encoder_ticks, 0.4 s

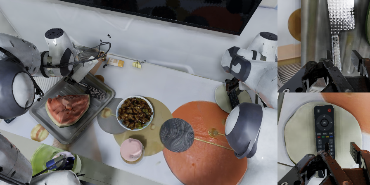R joints -8 37 -2 -94 -3 122 -26, 637 -367 72, -16 -3 -99, -29 96 1, 41. L joints 30 19 -12 -130 6 149 -61, 518 402 60, 1 -1 -100, -95 31 -1, 41. Camera 78 -29 951, 45 12 -89, 25 -97 0
1961,2473,2027,983,2011,3442,1751,41,2385,2265,1907,571,2112,3744,1351,41

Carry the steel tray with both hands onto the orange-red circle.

1981,2395,2048,865,2051,3486,1806,40,2480,2256,1856,561,2037,3738,1598,40
